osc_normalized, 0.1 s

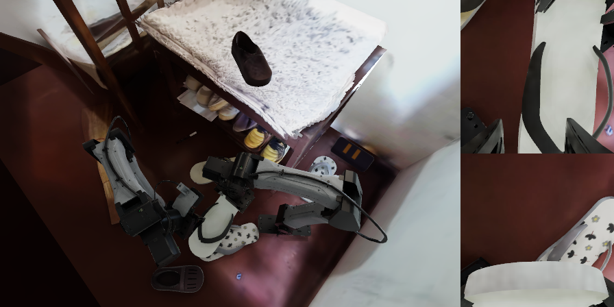R 49 -22 158, -5 9 -99, -59 -81 -5, 70. L -19 88 185, 33 -51 -80, -56 -78 27, 45. Camera -154 -14 871, 47 1 -88, 6 -100 2

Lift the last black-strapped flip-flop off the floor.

[-0.001, 0.000, 0.003, 0.000, 0.000, 0.000, 0.41, 0.073, -0.002, -0.010, -0.038, 0.030, 0.082, -0.40]
